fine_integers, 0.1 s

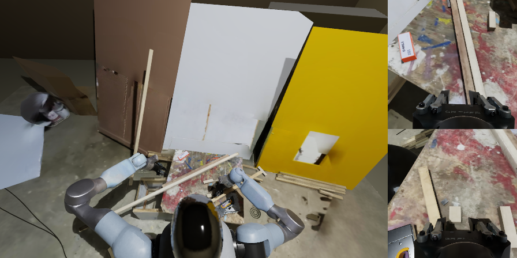R 356 -145 48, -7 49 -87, 99 15 1, 42. L 504 197 132, 13 -48 -87, -96 -26 0, 36. Camera -49 10 1250, 66 -3 -75, -5 -100 0
35564,-14536,4832,-17695,-20605,-4724,4221,50397,19671,13157,22017,-16792,5849,3604

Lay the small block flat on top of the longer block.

35371,-14622,4260,-17709,-20495,-4729,4119,50397,19671,13158,22030,-16787,5834,3680
